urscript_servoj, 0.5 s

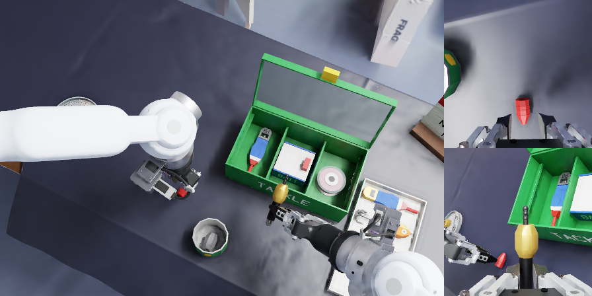R joints 41 33 -96 119 137 -12 4, 428 -15 152, 31 71 -64, 30 -71 -64, 15. L joints -30 -41 80 -102 28 -46 58, 432 189 44, 1 1 -100, 25 97 1, 31. Camera 170 -13 1026, 35 15 -92, 38 -92 0
servoj([0.7103, 0.5750, -1.6743, 2.0726, 2.3847, -0.2098, 0.0776]) # right
rq_move(214) # right
servoj([-0.5153, -0.7194, 1.4034, -1.7797, 0.4911, -0.7972, 1.0178]) # left
rq_move(166) # left

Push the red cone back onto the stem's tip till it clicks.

rq_move(255) # right
servoj([-0.5164, -0.7574, 1.4963, -1.7464, 0.5666, -0.7586, 0.9073]) # left
rq_move(168) # left
